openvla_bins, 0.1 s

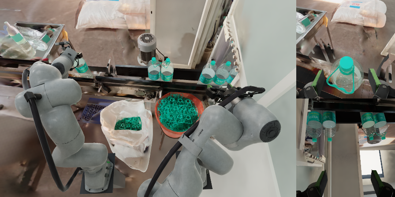R 324 -57 776, -6 -44 90, -100 4 -5, 87. L -533 -309 1184, -16 -46 87, 98 -20 8, 88. Camera 1182, -1 -50 -86

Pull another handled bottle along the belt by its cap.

128 128 128 128 128 128 254 136 134 122 128 129 131 255
